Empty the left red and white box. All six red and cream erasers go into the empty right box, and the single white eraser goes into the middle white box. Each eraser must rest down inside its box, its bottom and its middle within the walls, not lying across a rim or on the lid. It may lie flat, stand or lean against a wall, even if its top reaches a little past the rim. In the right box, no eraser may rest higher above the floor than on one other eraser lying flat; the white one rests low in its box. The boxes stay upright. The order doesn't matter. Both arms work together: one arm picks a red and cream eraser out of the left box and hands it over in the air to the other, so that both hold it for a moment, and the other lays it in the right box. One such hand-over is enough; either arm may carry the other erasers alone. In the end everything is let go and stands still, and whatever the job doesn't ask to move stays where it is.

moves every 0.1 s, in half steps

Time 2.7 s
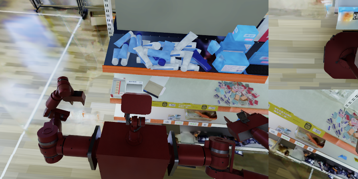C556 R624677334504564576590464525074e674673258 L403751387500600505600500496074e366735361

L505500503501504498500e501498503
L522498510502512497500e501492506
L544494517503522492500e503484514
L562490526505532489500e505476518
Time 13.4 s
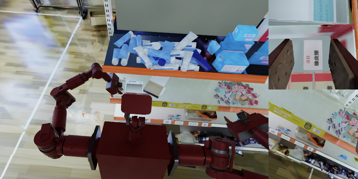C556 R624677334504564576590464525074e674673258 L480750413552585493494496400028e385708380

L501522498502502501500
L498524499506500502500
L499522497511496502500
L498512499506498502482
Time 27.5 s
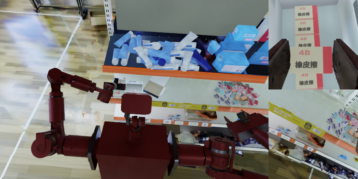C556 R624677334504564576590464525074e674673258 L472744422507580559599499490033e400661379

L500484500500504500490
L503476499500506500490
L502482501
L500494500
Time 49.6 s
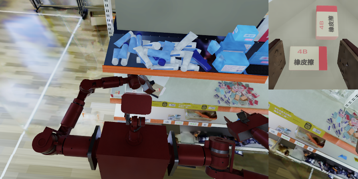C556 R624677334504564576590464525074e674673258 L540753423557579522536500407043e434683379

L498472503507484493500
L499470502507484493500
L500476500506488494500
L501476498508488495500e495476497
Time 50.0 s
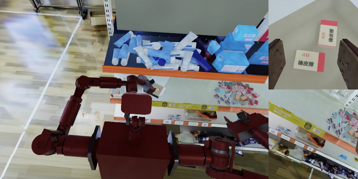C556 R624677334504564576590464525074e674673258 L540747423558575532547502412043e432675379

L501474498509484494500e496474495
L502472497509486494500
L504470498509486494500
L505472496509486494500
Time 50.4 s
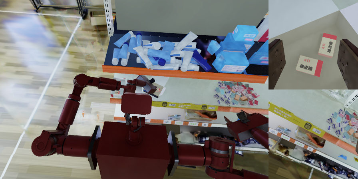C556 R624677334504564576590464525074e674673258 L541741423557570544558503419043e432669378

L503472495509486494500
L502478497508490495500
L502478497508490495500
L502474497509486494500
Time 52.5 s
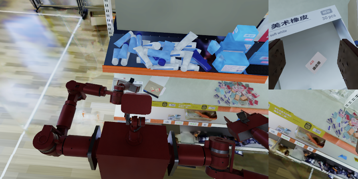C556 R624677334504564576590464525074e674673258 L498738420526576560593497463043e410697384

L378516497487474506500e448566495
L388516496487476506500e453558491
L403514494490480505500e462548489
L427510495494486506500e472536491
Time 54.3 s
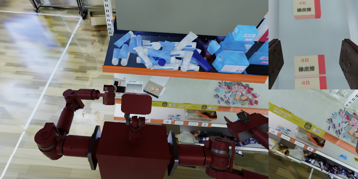C556 R624677334504564576590464525074e674673258 L472748418506583556600500490046e401714381

L498526499497494501500
L498524499500494500500
L498524499499494502500
L498522499497494501500
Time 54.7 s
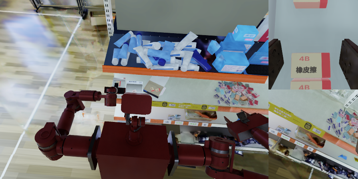C556 R624677334504564576590464525074e674673258 L471754418502584555600500496046e402717380

L500512500498498499479
L500504500500500500479
L500500500500500500491
L500500500500500500492
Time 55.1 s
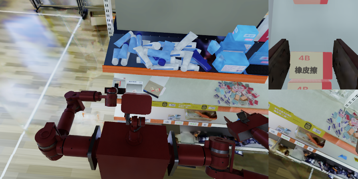C556 R624677334504564576590464525074e674673258 L471755418502584555600500496034e402717380

L500500500500500500492
L502488501
L502478501500502500490
L499474502503504499490
L496474502503504499490
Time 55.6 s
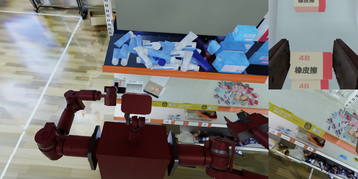C556 R624677334504564576590464525074e674673258 L471752418503583555600500495033e402716381

L498484503
L499484502501504498490
L497476501502508497490e489502498
L499482502e494504498
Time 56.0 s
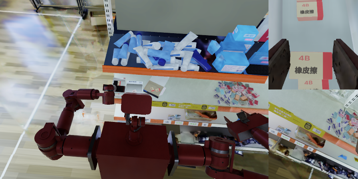C556 R624677334504564576590464525074e674673258 L471747419506583556600499491033e400714381

L499484502501504498490
L497476501502508497490
L497482501502506497490
L497482501501504496490
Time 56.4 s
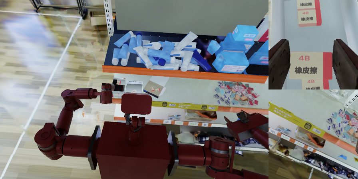C556 R624677334504564576590464525074e674673258 L470744419509582557599497487033e398714381

L497476501502506494490
L499482502502506497490
L499494502
hold
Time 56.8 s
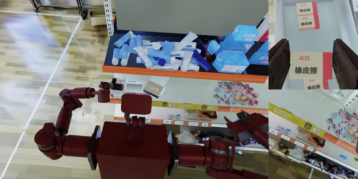C556 R624677334504564576590464525074e674673258 L470741419513581557599495484033e396714381

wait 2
L512500496498498492490e501508498
L540498486491494473490e509526494
L576492475479490451490e518548488
L601482466471484431490e526568479
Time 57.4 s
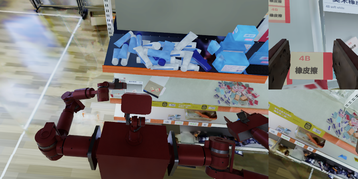C556 R624677334504564576590464525074e674673258 L482739415533580550594466492033e398721378

L611468462459476416490e532584469
L605452471447472409490e537592457
L586440485440468406490e539596447
L559434500434464407490e540594438
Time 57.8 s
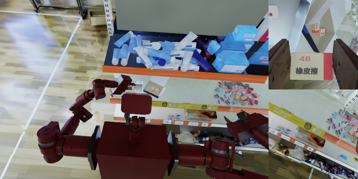C556 R624677334504564576590464525074e674673258 L502727411574558534547419536033e406739369

L531440518434464411490e539588432
L504454534437468421490e536578430
L487470539444472435490e531560437
L481484533455478452490e526544450
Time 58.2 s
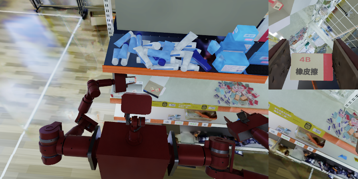C556 R624677334504564576590464525074e674673258 L503717418590526535490435575033e413754356

L484494521475488472490e515526469
L495500508492496490490e505510489
hold
hold
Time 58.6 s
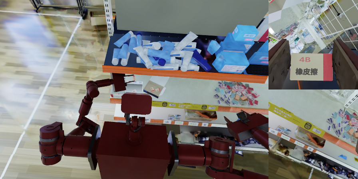C556 R624677334504564576590464525074e674672258 L501717420591521537482441579033e415757353

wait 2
R499500502e500498500
R495500504498498499500e501496503
R487502508497494501500e500492507
R481504514494492501500e501488510
R476506518494490501500e500482514
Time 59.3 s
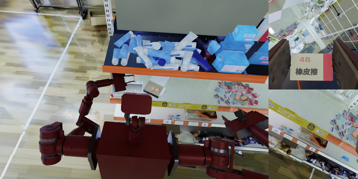C556 R622678336501567575589465530074e674670260 L501717420591521537482442579033e415757353

R471506522494488501500e501482520
R468508524492486502500e501478524
R464512526491484503500e501476527
R457514529490482505500e501476532
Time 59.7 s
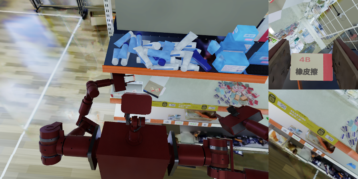C556 R614679341491571570585469542074e674666265 L501717420591521537482442579033e415757353

R453516532490482505500e502474537
R450518532488482507500e502476542
R446520532487480508500e502478544
R444522531486480510500e503484547
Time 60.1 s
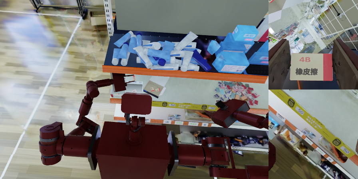C556 R602683348477575561579478557074e675661274 L501717420591521537482442579033e415757353

R443524532487480513500e503488550
R442526531487480516500e504494553
R440526530486482517500e503498554
R442526531486482517500e502502556
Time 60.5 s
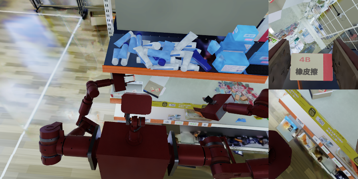C556 R589688355459577549571493570074e675660286 L501717420591521537482442579033e415757353

R443528529487482520500e503508554
R444528528489486521500e504514553
R446528527489488521500e503518554
R449528527487490523500e502522552
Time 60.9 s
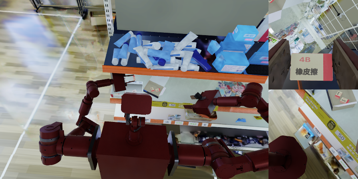C556 R578693361444573539564508576074e676663296 L501717420591521537482442579033e415757353

R454528527487492523500e503526547
R458528528487494523500e502530544
R461528527487496523500e503532540
R465528528490498522500e501534534
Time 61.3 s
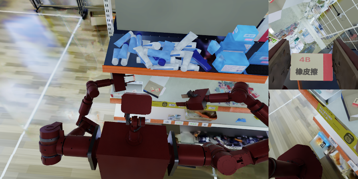C556 R568699367429563529557528578075e676670306 L501717420591521537482442579033e415757353

R469526525491500521500e502536530
R475526524491500518500e501536527
R479528525491502518500e499536523
R480526523492504516500e501534517
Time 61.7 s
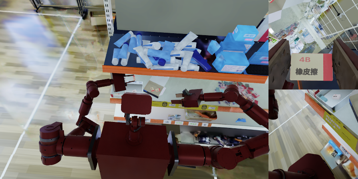C556 R562705373420554527553540575075e677678312 L501717420591521537482442579033e415757353

R486526522493504515500e500532514
R488524518494504513500e501530510
R492522516494504513500e500526507
R494518513495504508500e501522506
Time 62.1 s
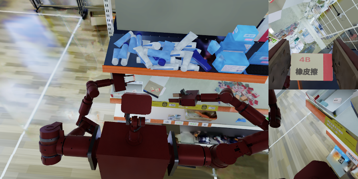C556 R560709377416548527551548572075e677684314 L501717420591521537482442579033e415757353

R495516511496504507500e499518504
R497512508498502506500e501512503
R498506503e499506502
Re499502502
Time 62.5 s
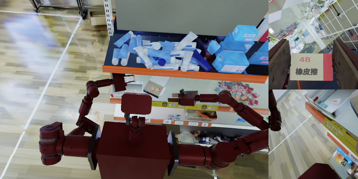C556 R560711378415546528550550570075e677686314 L501717420591521537482442579033e415757353

hold
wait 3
R495500504e497502508
R481502519502496501500e489512531
R462502537503492502500e477526561
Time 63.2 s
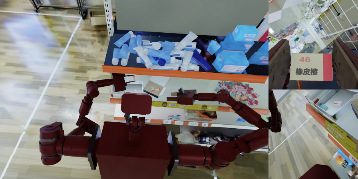C556 R557711382415545527549550571075e674689319 L501717420591521537482442579033e415757353

R440502549506490506500e464542584
R420500557504490512500e448560598
R404498564502490518500e431580603
R394496567502492523500e413600596
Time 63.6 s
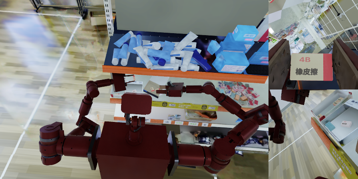C556 R539710395409534522538552576075e662703339 L501717420591521537482442579033e415757353

R390494567497496527500e398614584
R393496566491500532500e388620563
R404498564487504535500e383620541
R419502559484506532500e383612519
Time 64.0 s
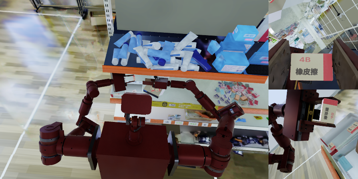C556 R517709410403513522525565572075e639727351 L501717420591521537482442579033e415757353

R435508553482508531500e391598503
R452514545483508527500e407578492
R467514533485506519500e428556489
R481508519491504511500e457530493
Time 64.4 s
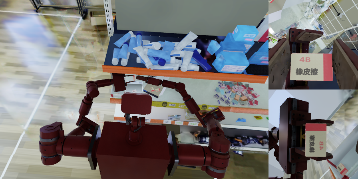C556 R508712419404499527517576563075e621742351 L501717420591521537482442579033e415757353

R493504507e485510497
hold
hold
hold
hold
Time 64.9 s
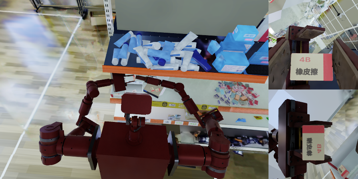C556 R507712419404499527517577562075e619744350 L501717420591521537482442579033e415757353

R492500502500500500460
R485500505500500500460
R483500501500500500486
R484502499 Le473496509
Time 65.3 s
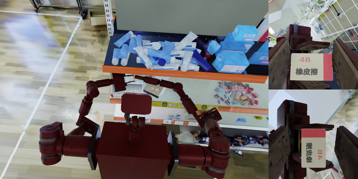C556 R505712420404499527517577562037e617744351 L501717420591521537481442579033e414757353

R486504500 Le467494510
R488502500
R494500498500500500477
R498500499500500500477
